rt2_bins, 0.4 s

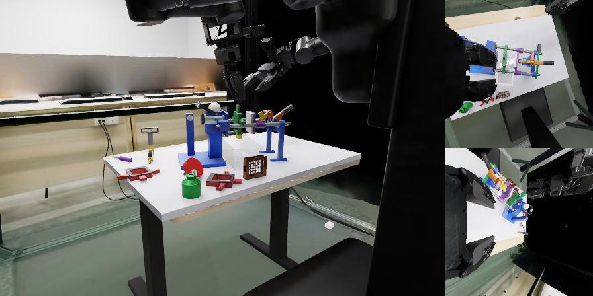R 519 -88 228, -3 85 -52, 100 5 1, 76. L 324 123 222, -5 -25 -97, -95 30 -3, 33. Camera -407 690 313, 79 -55 -26, -57 -82 0

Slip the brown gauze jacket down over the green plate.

0 128 128 128 128 128 128 20 104 148 103 101 136 137 150
